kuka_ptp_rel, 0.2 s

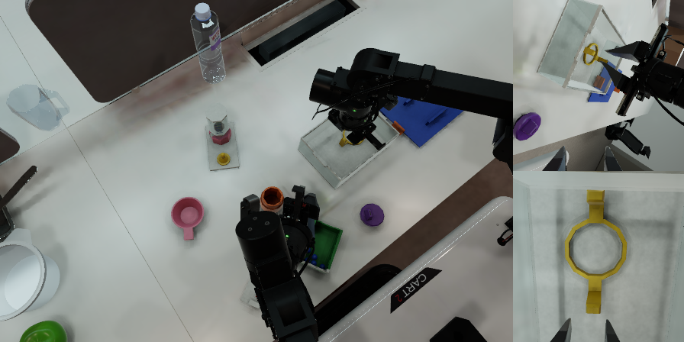R joints 31 134 126 -84 11 119, 394 -96 70, 3 -19 -98, -100 -7 -1, 22. L joints -15 69 47 -19 40 -72, 291 112 177, 37 -77 -52, 45 -34 83, 24. Camera 206 291 772, 30 -21 -93, -57 -82 0

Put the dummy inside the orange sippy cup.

R: PTP_REL {A1 0.04, A2 0.18, A3 0.11, A4 -0.03, A5 -0.01, A6 0.04}
R: GRIP(20.3)
L: PTP_REL {A1 -0.03, A2 0.21, A3 0.45, A4 -5.63, A5 -5.43, A6 15.37}
L: GRIP(21.4)
